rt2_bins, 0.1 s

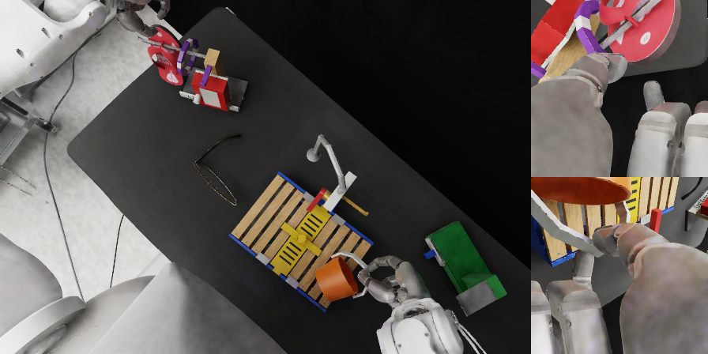R 393 -135 157, -25 56 -79, -77 37 51, 9, tips -37 -91 190, -35 -105 191, -19 -80 96, 0 -82 92, 20 -87 81. L 470 540 237, 3 -8 -100, 90 43 -1, 24, tips -42 83 195, -40 114 195, -17 78 100, 1 80 93, 21 83 84. Camera 261 25 998, 15 14 -98, 68 -73 0

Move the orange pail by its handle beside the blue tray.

0 128 129 130 126 123 139 255 128 128 128 128 128 128 128 128 128 128 128 128 128 128 128 128 128 128 128 128 128 184 128 128 128 128 128 128 128 128 128 128 128 128 128 128 128
